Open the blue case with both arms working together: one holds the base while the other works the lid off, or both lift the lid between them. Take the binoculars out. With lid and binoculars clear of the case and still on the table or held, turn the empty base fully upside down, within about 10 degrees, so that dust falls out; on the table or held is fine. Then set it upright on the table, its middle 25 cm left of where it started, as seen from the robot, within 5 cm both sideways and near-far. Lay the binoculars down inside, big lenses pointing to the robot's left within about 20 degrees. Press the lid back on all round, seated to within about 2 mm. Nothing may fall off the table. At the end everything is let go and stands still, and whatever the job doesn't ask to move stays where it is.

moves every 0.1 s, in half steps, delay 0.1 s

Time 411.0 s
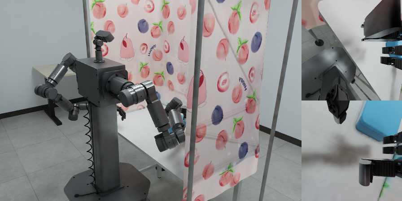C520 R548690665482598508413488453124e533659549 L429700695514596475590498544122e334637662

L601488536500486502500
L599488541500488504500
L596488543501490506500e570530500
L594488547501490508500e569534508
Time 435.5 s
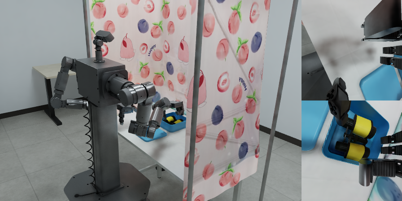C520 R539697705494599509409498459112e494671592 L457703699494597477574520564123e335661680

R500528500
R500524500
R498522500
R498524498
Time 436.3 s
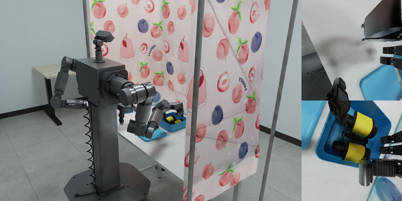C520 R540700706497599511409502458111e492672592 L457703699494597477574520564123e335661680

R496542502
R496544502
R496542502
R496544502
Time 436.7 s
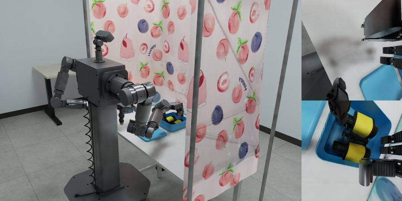C520 R539700706497599511409502458111e492672592 L457703699494597477574520564123e335661680

R496544502
R496544502
R498542502
R496544502
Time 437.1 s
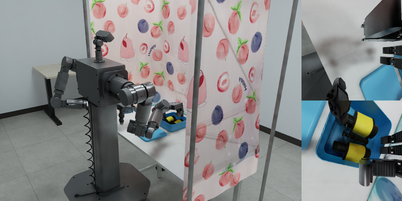C520 R539700706497599511409502458111e492672591 L457703699494597477574520564123e335661680

R496544502
R498542502
R496544502
R496542502
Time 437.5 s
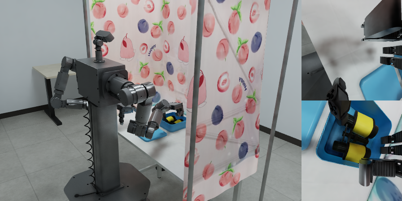C520 R539700706497599511409502458111e493672591 L457703699494597477574520564123e335661680

R500500500500500500500
hold
R500502498
R498502496
R498492496
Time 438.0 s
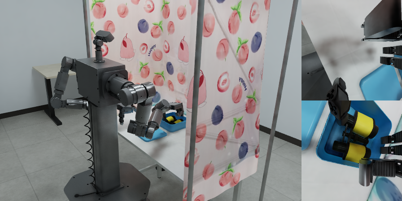C520 R539700706497599511409502458111e493672591 L457703699494597477574520564123e335661680

R500494498
hold
hold
hold
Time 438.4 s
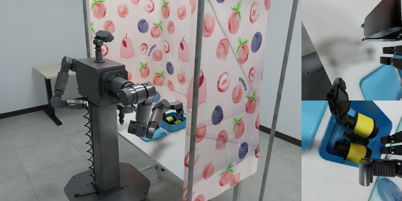C520 R539700705496599510409500458112e494672591 L457703699494597477574520564123e335661680

R500494498
R500488498
R503494492500496502488
R508498483498490502488
R510506481498490502496
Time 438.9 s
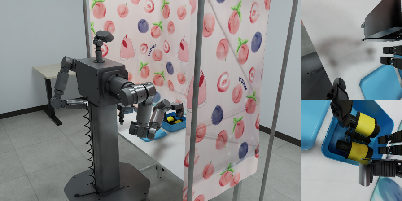C520 R539700703494599509410498457097e496672589 L457703699494597477574520564123e335661680

R508510485500494502500
R503514494
R500514498
R500514500
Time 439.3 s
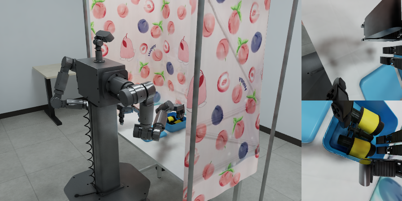C520 R541701701493599509412498453089e501672585 L457703699494597477574520564123e335661680

R500514500
R500514500
R500514500
R500508500
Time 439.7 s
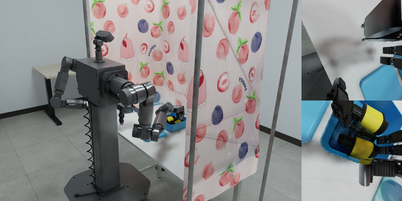C520 R541705701493599509412498453091e500673585 L457703699494597477574520564123e335661680

hold
hold
hold
R498504502
R498508502
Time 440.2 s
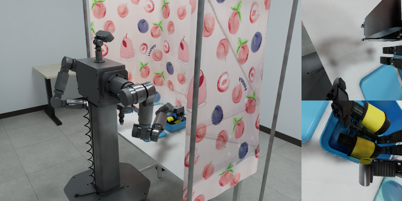C520 R541705701493599509412498453091e500673585 L457703699494597477574520564123e335661680

R500508502500500500490
R500506502500500500490
R500504500500500500494
R500504500500500500494
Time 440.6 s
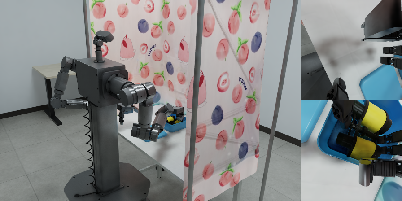C520 R541706702493599509412498453087e499673585 L457703699494597477574520564123e335661680

R500504500500500500483
R500504498500500500483
R500502498500500500483
hold
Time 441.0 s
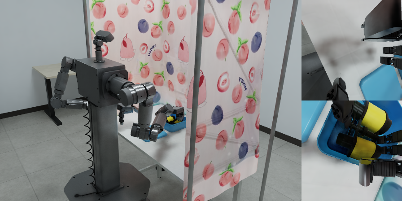C520 R541707702493599510412499453087e498673586 L457703699494597477574520564123e335661680

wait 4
R500490500
R502478500
R502462502
R502454502
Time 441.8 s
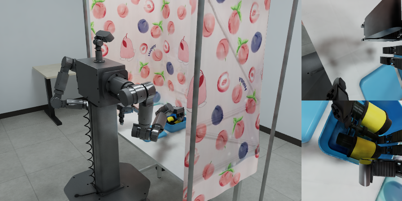C520 R541705701493599508411497454087e500673585 L457703699494597477574520564123e335661680

R500446502
R500442502
R502440502
R502436502
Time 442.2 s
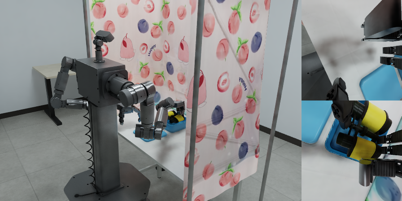C520 R541693701493599508411497454087e504671586 L457703699494597477574520564123e335661680

R500464502
R500488502
hold
hold
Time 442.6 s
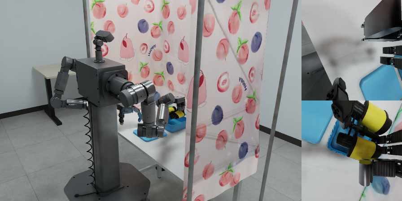C520 R542687701493599509411498454087e508669587 L457703699494597477574520564123e335661680

hold
hold
R523494475
R544490448
R553492433
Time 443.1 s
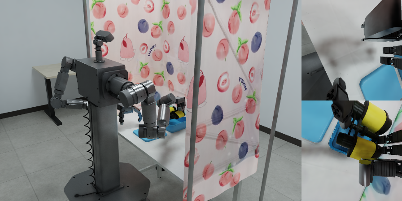C520 R543686698492599509412497453087e510670584 L457703699494597477574520564123e335661680

R554494427500502500490
R553500417498506500490
R551506407498508500490e540490413
R550508408500508500490e538484409
